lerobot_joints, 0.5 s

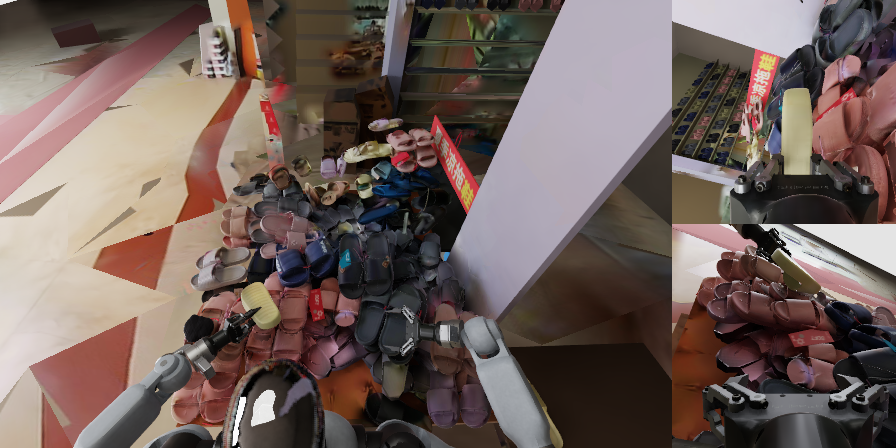R joints -129 18 97 117 43 4 -66, 348 -265 338, 36 78 -51, 90 -13 42, 102. L joints 116 -23 -56 -131 13 -15 4, 422 145 327, 68 -73 -10, -28 -13 -95, 27. Camera -101 -65 1274, 70 -5 -71, -4 -100 3
{"right_j1.pos": -129.0, "right_j2.pos": 18.2, "right_j3.pos": 97.0, "right_j4.pos": 117.3, "right_j5.pos": 42.9, "right_j6.pos": 4.3, "right_j7.pos": -65.6, "right_grip.pos": 100, "left_j1.pos": 115.9, "left_j2.pos": -23.3, "left_j3.pos": -55.8, "left_j4.pos": -130.9, "left_j5.pos": 12.6, "left_j6.pos": -15.2, "left_j7.pos": 3.8, "left_grip.pos": 27}

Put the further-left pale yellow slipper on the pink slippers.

{"right_j1.pos": -129.0, "right_j2.pos": 18.2, "right_j3.pos": 97.0, "right_j4.pos": 117.3, "right_j5.pos": 42.9, "right_j6.pos": 4.3, "right_j7.pos": -65.6, "right_grip.pos": 100, "left_j1.pos": 116.9, "left_j2.pos": -24.9, "left_j3.pos": -64.5, "left_j4.pos": -133.5, "left_j5.pos": 6.6, "left_j6.pos": -14.9, "left_j7.pos": 10.4, "left_grip.pos": 1}
